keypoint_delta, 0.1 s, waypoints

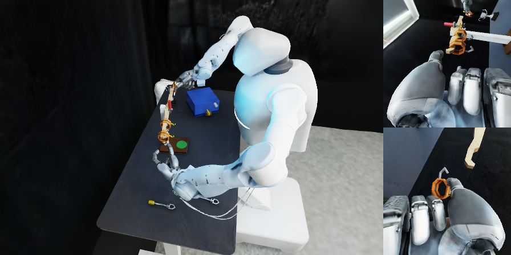R -97 744 1167, -59 57 -57, 25 -54 -80, 49, tips -58 -64 200, -56 -124 201, -27 -76 98, -7 -80 92, 11 -87 83. L -120 759 684, -5 -22 98, -70 71 12, 63, tips -56 61 200, -56 135 200, -22 76 100, -3 78 94, 16 85 83. Camera 973, 0 67 74, 100 0 0

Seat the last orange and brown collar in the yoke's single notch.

R480471501500470470485535547 L501499501495505499501498500t500500500i500499500
